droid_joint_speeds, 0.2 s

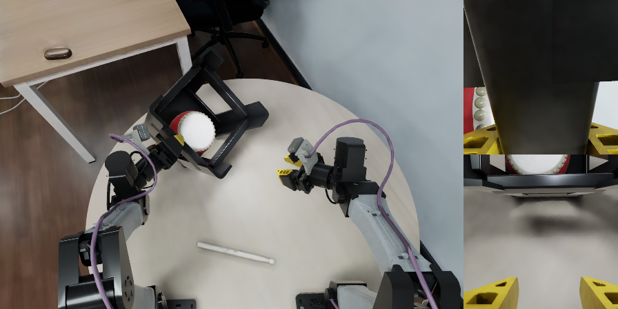R joints -2 75 44 -12 -48 -34, 332 -119 179, 52 73 -45, 81 -58 0, 40. L joints 8 90 36 48 45 -47, 413 170 206, 80 -60 -8, -34 -54 77, 40. Camera -34 17 889, 50 0 -87, -4 -100 -2

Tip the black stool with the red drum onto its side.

[0.00, 0.00, 0.00, 0.00, 0.00, 0.00, 0.60, -0.34, -0.22, -0.34, 0.15, -0.40, 0.48, 1.00]
